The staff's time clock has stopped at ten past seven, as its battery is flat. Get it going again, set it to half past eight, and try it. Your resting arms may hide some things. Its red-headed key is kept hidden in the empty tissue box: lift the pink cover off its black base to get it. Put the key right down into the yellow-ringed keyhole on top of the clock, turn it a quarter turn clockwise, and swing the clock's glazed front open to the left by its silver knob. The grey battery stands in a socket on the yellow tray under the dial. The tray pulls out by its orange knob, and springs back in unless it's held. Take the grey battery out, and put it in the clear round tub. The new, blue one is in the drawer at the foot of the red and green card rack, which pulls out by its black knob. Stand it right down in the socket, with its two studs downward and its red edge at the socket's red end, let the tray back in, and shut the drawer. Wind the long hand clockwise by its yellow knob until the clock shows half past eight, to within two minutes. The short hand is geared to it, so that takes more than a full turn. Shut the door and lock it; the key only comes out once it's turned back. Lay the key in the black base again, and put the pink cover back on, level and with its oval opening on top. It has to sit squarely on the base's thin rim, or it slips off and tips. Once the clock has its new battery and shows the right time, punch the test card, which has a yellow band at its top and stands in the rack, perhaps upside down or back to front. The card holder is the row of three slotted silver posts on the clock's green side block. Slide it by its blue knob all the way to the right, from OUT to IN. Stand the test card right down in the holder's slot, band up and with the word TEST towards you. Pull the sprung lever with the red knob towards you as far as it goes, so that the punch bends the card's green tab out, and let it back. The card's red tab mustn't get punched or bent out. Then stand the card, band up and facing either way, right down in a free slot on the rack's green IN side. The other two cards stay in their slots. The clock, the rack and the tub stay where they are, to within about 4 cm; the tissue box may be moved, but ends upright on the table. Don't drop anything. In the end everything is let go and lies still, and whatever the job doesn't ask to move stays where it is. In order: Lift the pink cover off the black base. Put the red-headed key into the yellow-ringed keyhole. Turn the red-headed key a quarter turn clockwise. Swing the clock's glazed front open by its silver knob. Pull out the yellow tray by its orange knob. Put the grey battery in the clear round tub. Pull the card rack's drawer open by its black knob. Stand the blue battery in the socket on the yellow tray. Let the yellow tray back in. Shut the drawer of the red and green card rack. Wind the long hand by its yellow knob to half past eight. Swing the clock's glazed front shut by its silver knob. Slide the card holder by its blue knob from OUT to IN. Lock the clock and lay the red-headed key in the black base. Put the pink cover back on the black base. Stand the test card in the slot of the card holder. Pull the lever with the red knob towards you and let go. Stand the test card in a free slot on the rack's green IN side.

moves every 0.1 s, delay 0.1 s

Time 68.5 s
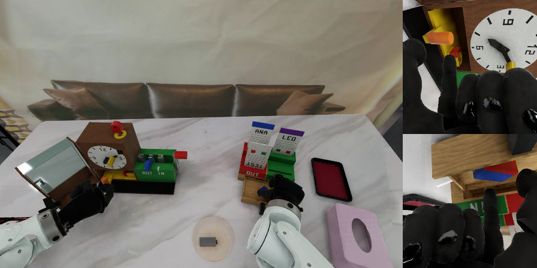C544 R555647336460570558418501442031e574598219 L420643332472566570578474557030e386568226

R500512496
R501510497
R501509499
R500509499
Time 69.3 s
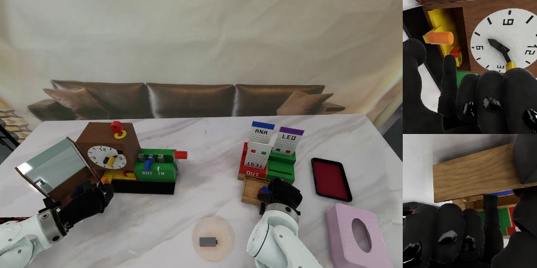C544 R555652336459570559418500443023e567600216 L420643332472566570578474557030e386568226

R500503498499500500495
R500503498499500500495
R500503498499500500495
R500503498499500500505
R500502498
R500502498
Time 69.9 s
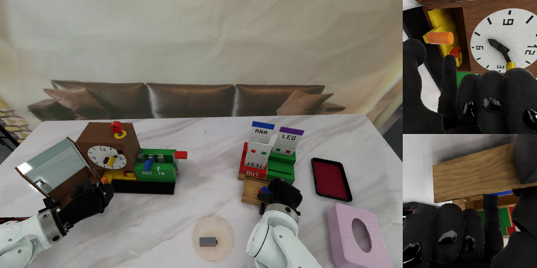C544 R555652336459570559418501443023e566600216 L420643332472566570578474557030e386568226

R500502499
hold
hold
hold
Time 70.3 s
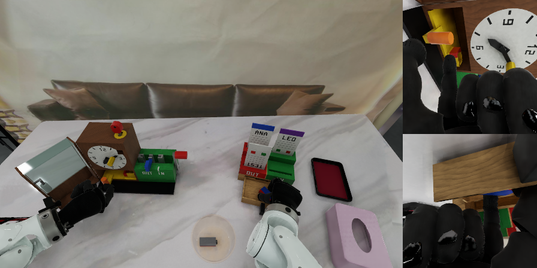C544 R555652336459570558418500443023e567600216 L420643332472566570578474557030e386568226

R500490499
R500479499
R501469502
R500462506503500500500
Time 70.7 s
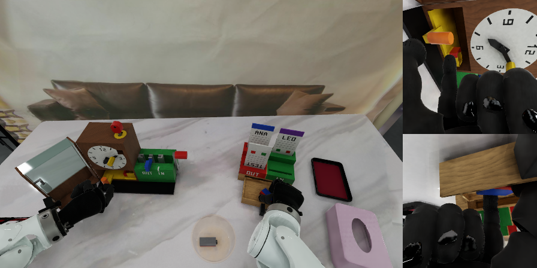C544 R555650334460572556418498443023e568600215 L420643332472566570578474557030e386568226

R499473506504500500500e497501496
R499484506504499500500e492502496
R499493503
R500492504
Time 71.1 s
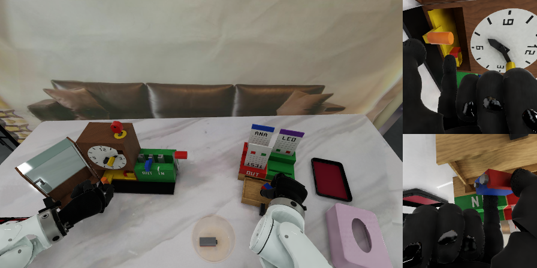C544 R556644334459572557418499443023e569600214 L420643332472566570578474557030e386568226

R499491505
R500491505
R500493504
R500495503
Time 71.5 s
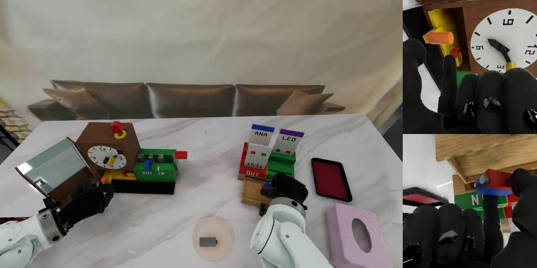C544 R555642335459571558418499443023e569600214 L420643332472566570578474557030e386568226

R500497502
R500498502
hold
hold
